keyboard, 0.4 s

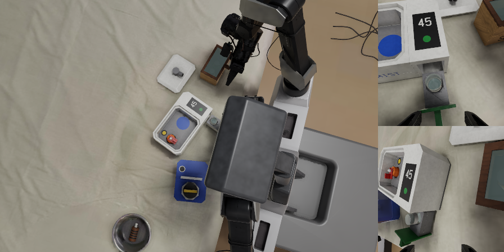R 142 936 334, -32 74 -59, 23 66 71, 40. L 134 944 177, -26 92 28, 72 -1 70, 39. Camera 1062, 0 98 18, 100 0 0

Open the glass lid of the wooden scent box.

R> d15 f15 w37 k7 l1 L> a2 s4 k1 x1
